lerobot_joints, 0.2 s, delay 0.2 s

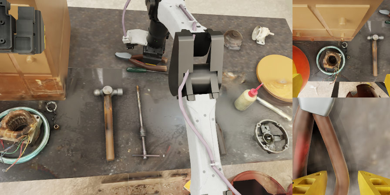R joints 5 159 139 -65 1 -75, 534 -164 18, 8 -1 -100, 98 -17 8, 35. L joints -15 78 97 -83 -7 -14, 278 159 380, 47 1 -88, 2 -100 0, 94. Camera 1 -4 702, 47 -16 -87, -8 -99 14
{"right_j1.pos": 5.2, "right_j2.pos": 159.3, "right_j3.pos": 138.8, "right_j4.pos": -65.3, "right_j5.pos": 1.0, "right_j6.pos": -74.9, "right_grip.pos": 37, "left_j1.pos": -14.6, "left_j2.pos": 77.5, "left_j3.pos": 97.4, "left_j4.pos": -83.1, "left_j5.pos": -7.1, "left_j6.pos": -13.6, "left_grip.pos": 100}

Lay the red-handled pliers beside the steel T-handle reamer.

{"right_j1.pos": 5.2, "right_j2.pos": 159.4, "right_j3.pos": 138.9, "right_j4.pos": -65.1, "right_j5.pos": 0.9, "right_j6.pos": -74.8, "right_grip.pos": 0, "left_j1.pos": -14.6, "left_j2.pos": 77.5, "left_j3.pos": 97.4, "left_j4.pos": -83.1, "left_j5.pos": -7.1, "left_j6.pos": -13.6, "left_grip.pos": 100}
